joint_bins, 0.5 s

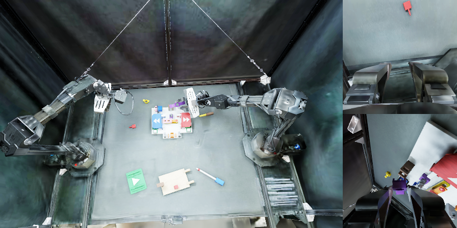R joints -31 8 31 31 5 96, 239 -37 99, 34 64 -69, -79 -20 -58, 24. L joints 51 -17 28 0 80 58, 202 314 178, -1 -1 -100, -99 15 1, 27. Camera -269 8 1036, 44 -1 -90, -5 -100 -2

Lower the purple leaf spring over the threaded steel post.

126 137 113 185 165 130 0 128 128 128 128 129 128 111
